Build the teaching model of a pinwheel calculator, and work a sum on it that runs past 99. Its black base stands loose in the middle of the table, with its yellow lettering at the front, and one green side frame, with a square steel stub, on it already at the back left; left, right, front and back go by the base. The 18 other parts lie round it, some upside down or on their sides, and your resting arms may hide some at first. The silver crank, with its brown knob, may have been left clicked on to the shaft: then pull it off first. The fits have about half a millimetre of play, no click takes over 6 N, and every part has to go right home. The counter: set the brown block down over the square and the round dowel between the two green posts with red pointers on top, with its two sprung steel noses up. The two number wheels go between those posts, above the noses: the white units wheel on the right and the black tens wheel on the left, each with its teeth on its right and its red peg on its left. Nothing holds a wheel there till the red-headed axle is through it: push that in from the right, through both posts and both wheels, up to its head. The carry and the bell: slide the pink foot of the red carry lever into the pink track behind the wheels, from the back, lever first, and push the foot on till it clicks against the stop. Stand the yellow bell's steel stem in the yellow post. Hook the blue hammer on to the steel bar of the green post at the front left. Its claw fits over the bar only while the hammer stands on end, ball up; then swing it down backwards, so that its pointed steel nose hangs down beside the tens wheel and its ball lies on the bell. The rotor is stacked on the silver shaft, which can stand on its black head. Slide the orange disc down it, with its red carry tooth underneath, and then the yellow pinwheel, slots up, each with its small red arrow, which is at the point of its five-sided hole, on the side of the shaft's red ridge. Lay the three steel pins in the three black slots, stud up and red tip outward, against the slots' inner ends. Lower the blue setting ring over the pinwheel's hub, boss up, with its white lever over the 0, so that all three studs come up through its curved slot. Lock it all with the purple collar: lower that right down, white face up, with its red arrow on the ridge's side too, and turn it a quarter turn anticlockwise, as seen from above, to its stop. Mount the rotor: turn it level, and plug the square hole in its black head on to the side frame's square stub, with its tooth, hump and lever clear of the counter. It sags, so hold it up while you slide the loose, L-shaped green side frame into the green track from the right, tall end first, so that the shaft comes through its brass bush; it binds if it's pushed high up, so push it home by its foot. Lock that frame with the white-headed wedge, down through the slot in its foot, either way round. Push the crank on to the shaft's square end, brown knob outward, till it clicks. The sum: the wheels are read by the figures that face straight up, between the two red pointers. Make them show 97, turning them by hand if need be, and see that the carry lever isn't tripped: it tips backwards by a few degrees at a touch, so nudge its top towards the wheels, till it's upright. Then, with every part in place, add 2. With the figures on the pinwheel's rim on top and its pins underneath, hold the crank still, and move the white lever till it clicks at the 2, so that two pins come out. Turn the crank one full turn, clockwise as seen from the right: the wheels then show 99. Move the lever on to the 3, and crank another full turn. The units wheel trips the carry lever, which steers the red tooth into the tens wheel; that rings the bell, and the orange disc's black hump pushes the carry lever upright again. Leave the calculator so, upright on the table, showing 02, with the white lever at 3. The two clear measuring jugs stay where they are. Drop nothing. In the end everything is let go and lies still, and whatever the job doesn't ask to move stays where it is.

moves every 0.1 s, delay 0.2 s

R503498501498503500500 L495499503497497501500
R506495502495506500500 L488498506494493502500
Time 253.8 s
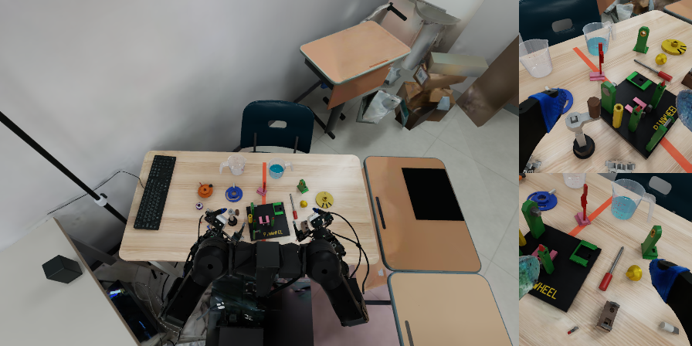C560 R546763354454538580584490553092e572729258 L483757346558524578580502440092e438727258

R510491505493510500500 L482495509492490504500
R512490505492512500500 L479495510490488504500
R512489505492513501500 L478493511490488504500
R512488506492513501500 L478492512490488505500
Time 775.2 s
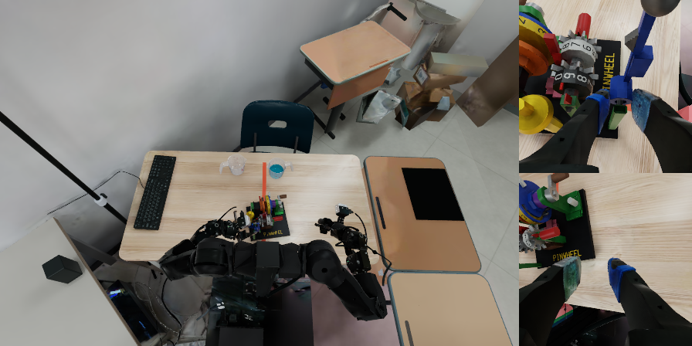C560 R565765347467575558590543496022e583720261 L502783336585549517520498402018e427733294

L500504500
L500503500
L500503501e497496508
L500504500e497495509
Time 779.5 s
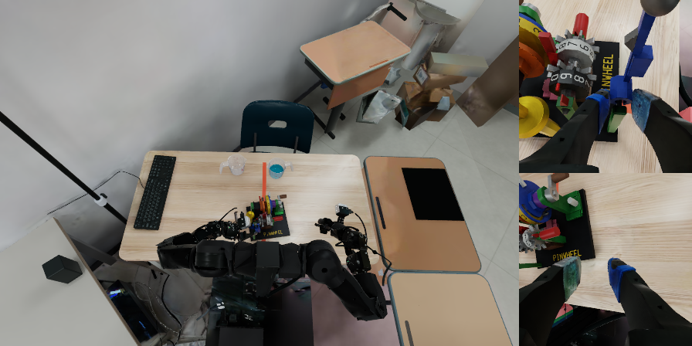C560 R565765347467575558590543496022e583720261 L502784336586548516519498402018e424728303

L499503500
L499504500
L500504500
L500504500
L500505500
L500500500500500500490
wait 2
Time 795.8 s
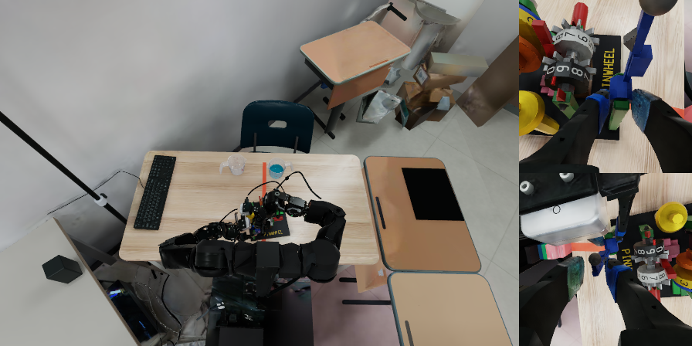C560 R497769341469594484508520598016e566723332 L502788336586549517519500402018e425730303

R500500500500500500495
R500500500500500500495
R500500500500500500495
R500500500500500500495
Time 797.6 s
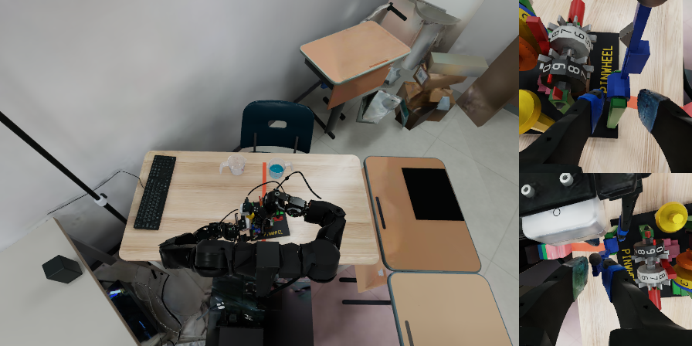C560 R497769341469594484508520598010e566723332 L502788335585550515518500402028e425730303

hold
L494496499
L489493498
L481490498
L478486496
L485491498
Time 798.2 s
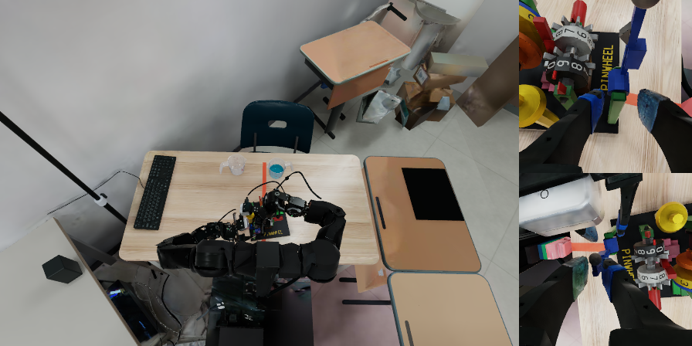C560 R497769341469594484508520598010e566723332 L499786335585550516518500402028e424728302

L495498499
hold
hold
hold
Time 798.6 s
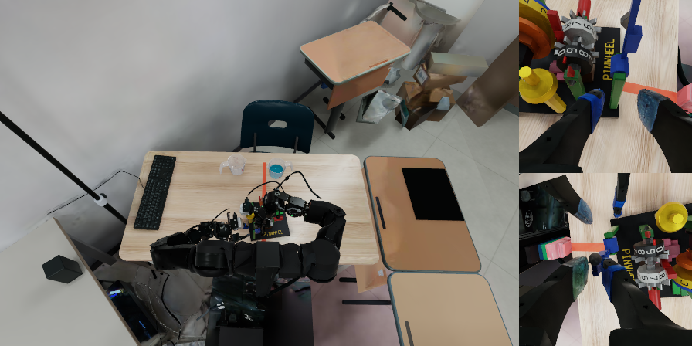C560 R497769341469594484508520598010e566723332 L494784335585550516519500402028e421723301

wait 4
R499500503
R499501507
R498502513
R498503518
R499505522
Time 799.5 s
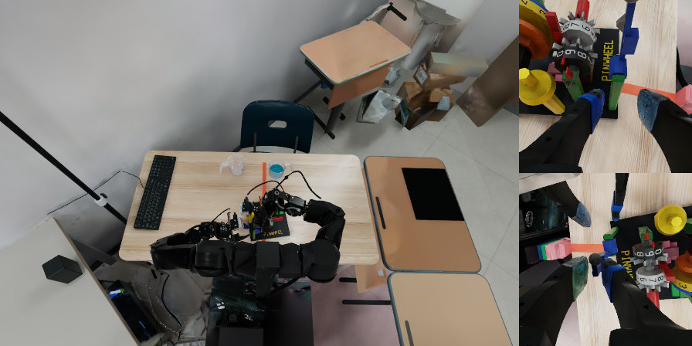C560 R496769342468593483506520598010e565723333 L494784335585550516518500402028e421723301

R499507523
R498511524
R498513524
R499517522
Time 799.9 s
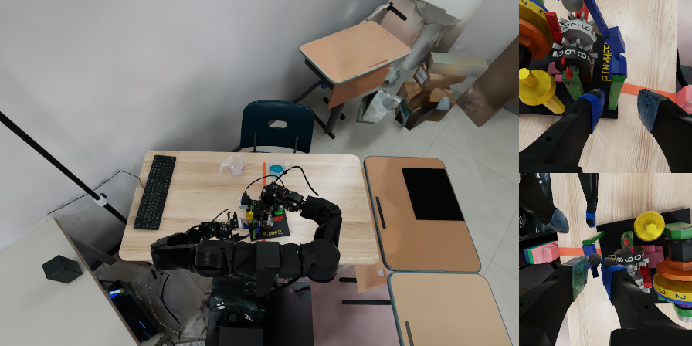C560 R495771350468593483506520598011e562722335 L494784335585550516518500402028e421723301

R499518519e486507500
R500512513e490506499
R500510509
R499511508
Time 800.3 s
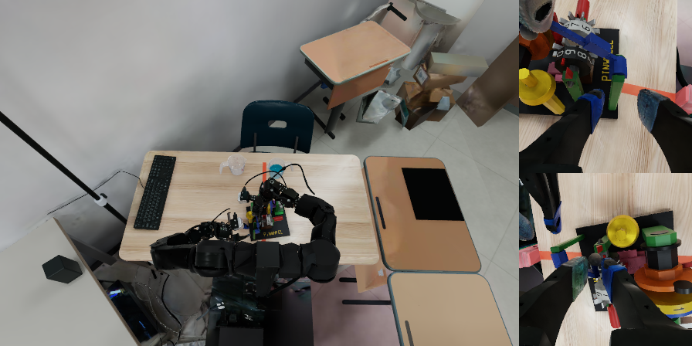C560 R494777357469593483507520598011e557724335 L494784335585550516518500402028e421723301

R499512508
R500507505
R501506504
R500507503
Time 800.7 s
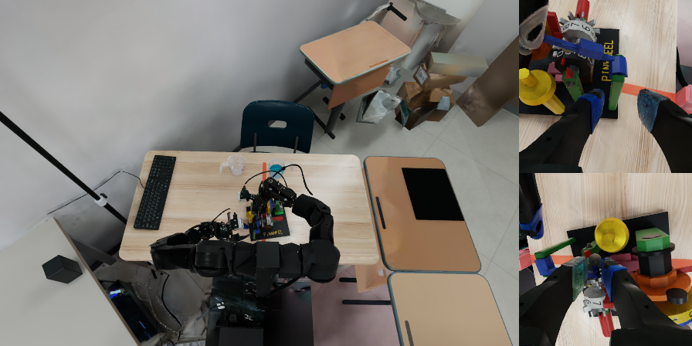C560 R493781360468593483507520598011e555725335 L494784335585550516518500402028e421723301

R500508503
R500507503
R500507502
R500507502
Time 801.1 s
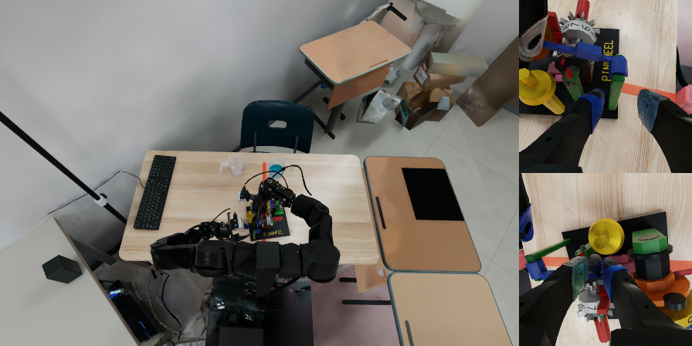C560 R493783361468593484508520598011e553725335 L494784335585550516518500402028e421723301

R500504501
R501502501e497504497
Re498504497
hold
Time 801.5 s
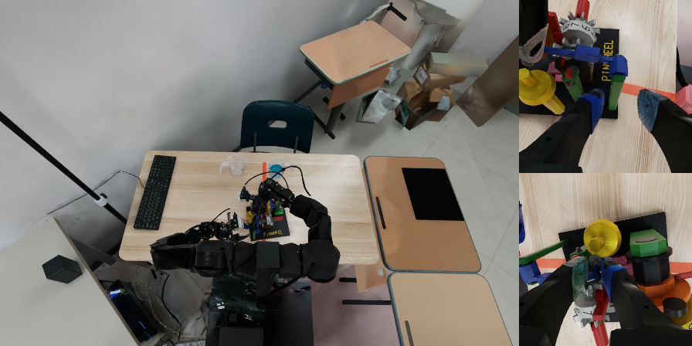C560 R493785361468593484508520598010e552726335 L494784335585550516518500402028e421723301

hold
hold
R500500500500500499514
R500500500500500499512
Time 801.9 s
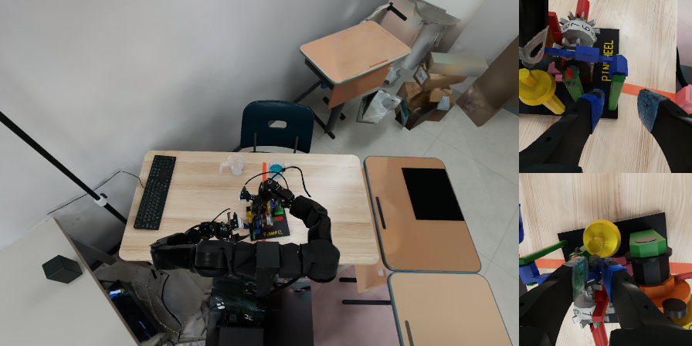C560 R493785361468593484508519598010e552727334 L494784335585550516518500402028e421723301

R499499500500500500506
R500500501
hold
hold
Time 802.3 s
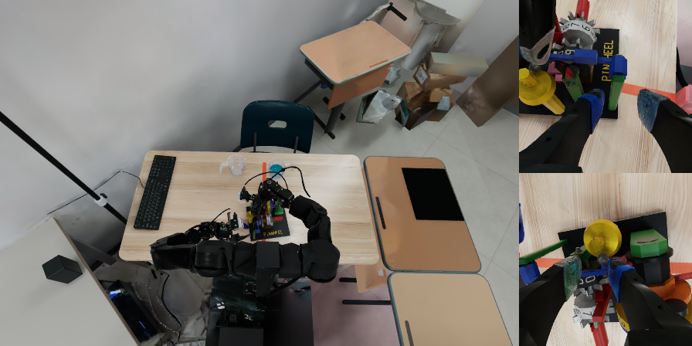C560 R493786361469594484508520598022e552727334 L494784335585550516518500402028e421723301

hold
hold
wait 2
R505487503501500500512
R511475505502500500512
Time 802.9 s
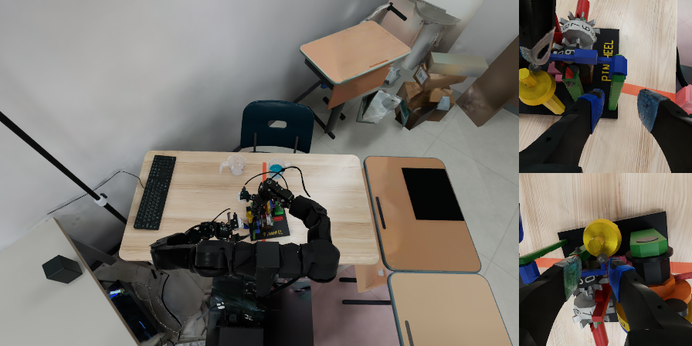C560 R493786361469594484508520598022e552727335 L494784335585550516518500402028e421723301

R521476513510498502507
R530486517516497502500
R522495509510498501500
R518499506510497502500
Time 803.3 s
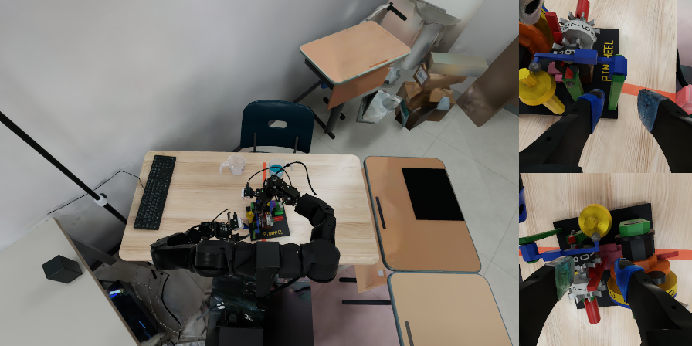C560 R499778365469595492505510599033e558725334 L494784335585550516518500402028e421723301

R522501510516495503500
R532502513518496501500
R530501511517496502500
R528500511517495503500
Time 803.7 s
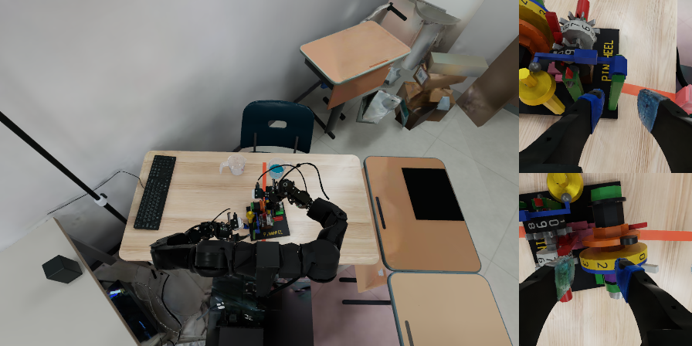C560 R507778370467594507501493600033e568724330 L494784335585550516518500402028e421723301

R531501512517495502500e528489482
R530502512517496502500e525488482
R531502512518496501500
R530504510517496502500
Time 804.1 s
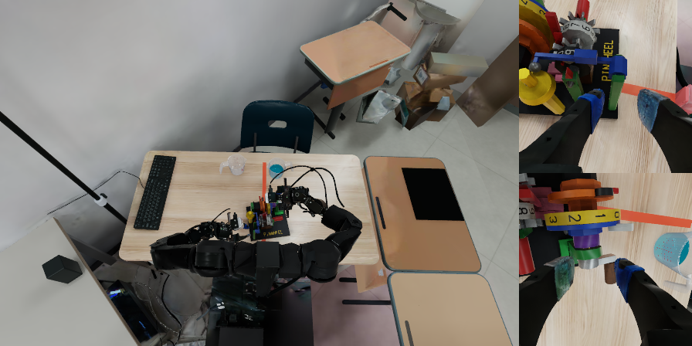C560 R521777377462587532495464593033e580722322 L494784335585550516518500402028e421723301

R528507508515496502500
R520506505509498501500
R513512502504500499500
R506515502503499500500e496512493
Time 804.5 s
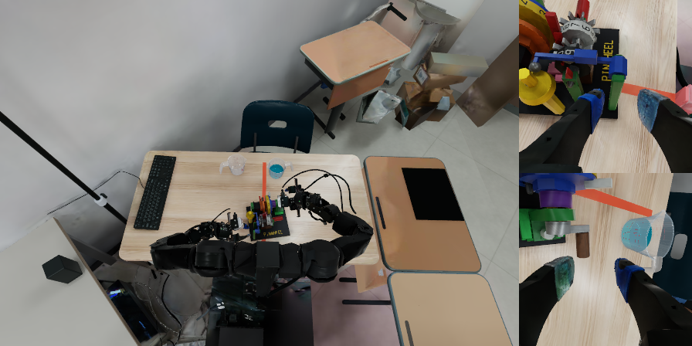C560 R531778382457576549490442581033e586720315 L494784335585550516518500402028e421723301

R506518500e495514493
R504513500501500501500
R503509501
R502509500
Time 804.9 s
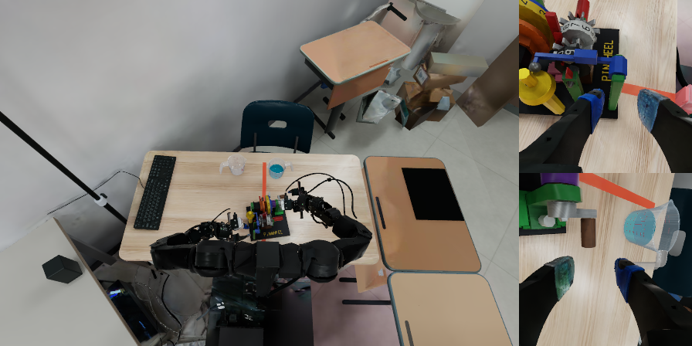C560 R534783382457574552489439579033e586723313 L494784335585550516518500402028e421723301

R501508500501500501500
R502509499
R502509499501500500500
R501507499e497507496
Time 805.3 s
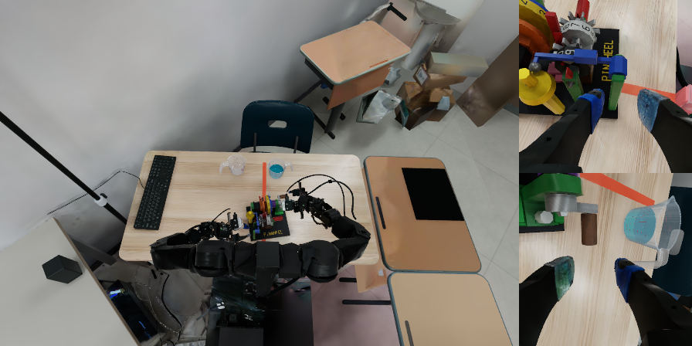C560 R535786383457573553490437577033e585724313 L494784335585550516518500402028e421723301

R500504498e498506496
hold
hold
hold
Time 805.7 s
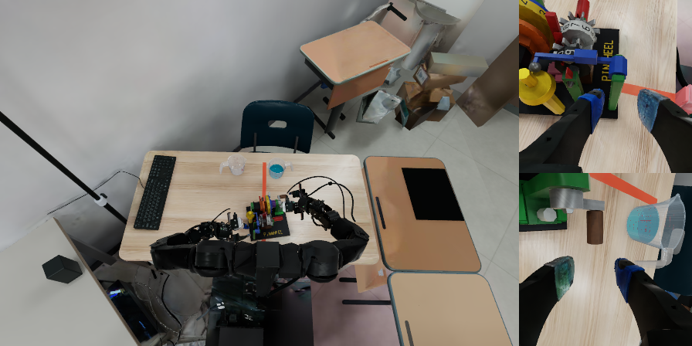C560 R536788383457572554490437577033e584726312 L494784335585550516518500402028e421723301

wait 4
R499503501
R498505503
R496505504
R496505505
R496505505
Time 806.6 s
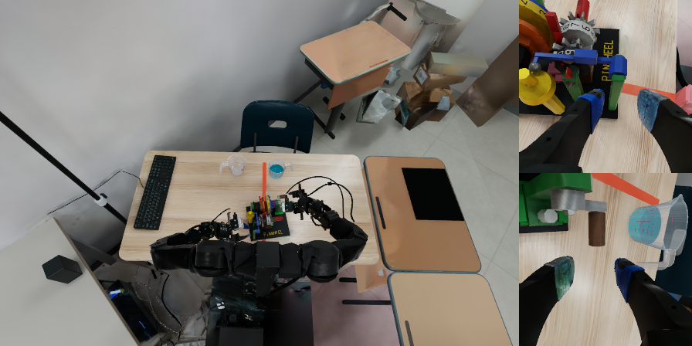C560 R535789384457573554490437577033e583726312 L494784335585550516518500402028e421723301

R497504505
R497504505
R496504506
R496504506
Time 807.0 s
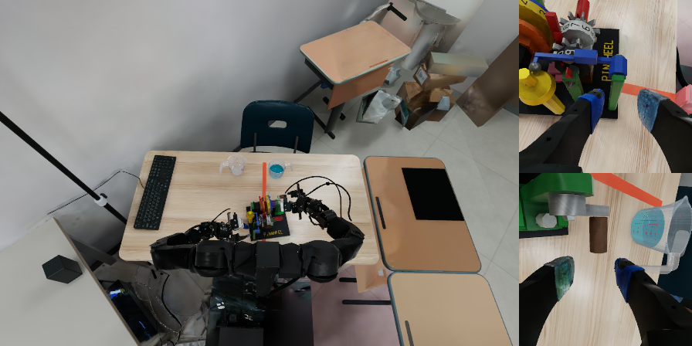C560 R534792385457573553490437577033e581728314 L494784335585550516518500402028e421723301

R496504506
R497504506
R497503504
R497503504
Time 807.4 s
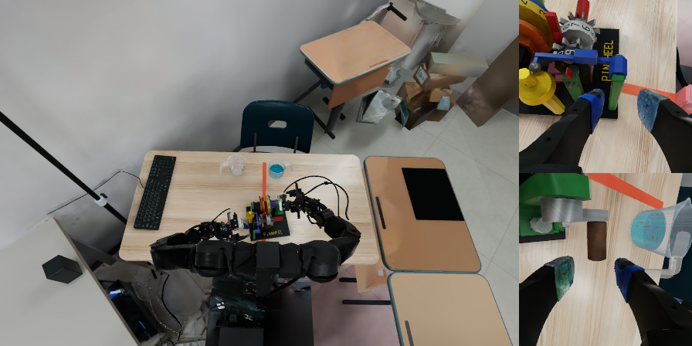C560 R532794387457573553490437577033e578729316 L494784335585550516518500402028e421723301

R496503505
R496504506
R497503506
R499501503
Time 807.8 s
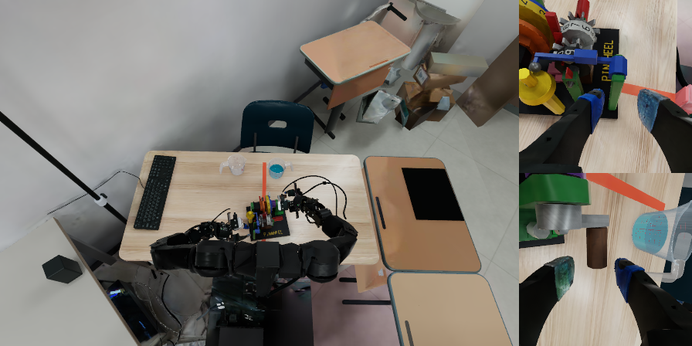C560 R531795388457573553490437577033e576730317 L494784335585550516518500402028e421723301

R499499502
R499499502
R500499502
R499499501
